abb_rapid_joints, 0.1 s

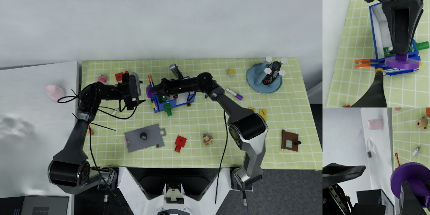R joints 26 114 -81 82 57 -18, 356 70 198, 1 93 -37, -7 -37 -93, 18. L joints -8 83 -71 -39 59 93, 332 128 242, 31 -58 -76, -95 -13 -29, 70. Camera -4 -1 999, 33 5 -94, 0 -100 -6
T_ROB_R: MoveAbsJ [26.3,114.3,-81.3,82.0,57.2,-18.1], vmax, fine, tool0;
T_ROB_R: g_MoveTo 17.8;
T_ROB_L: MoveAbsJ [-8.1,83.0,-70.6,-39.3,58.8,92.7], vmax, fine, tool0;
T_ROB_L: g_MoveTo 69.7;

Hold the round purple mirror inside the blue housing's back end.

T_ROB_R: MoveAbsJ [26.2,114.0,-81.6,82.1,57.5,-18.4], vmax, fine, tool0;
T_ROB_R: g_MoveTo 4.2;
T_ROB_L: g_MoveTo 70.4;
